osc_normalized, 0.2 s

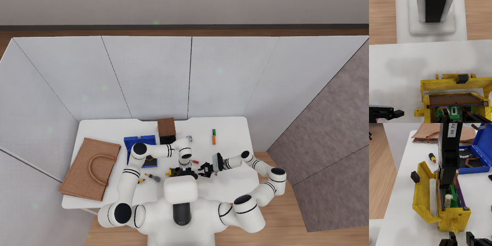R 284 -118 82, 2 72 -70, 100 -2 0, 21. L 266 -15 120, -4 0 -100, 1 100 0, 23. Camera -106 12 1395, 49 -3 -87, -3 -100 2

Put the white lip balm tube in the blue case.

[0.000, 0.000, 0.000, 0.000, 0.000, 0.000, 0.30, 0.032, -0.014, -0.017, -0.006, -0.023, -0.008, 0.28]
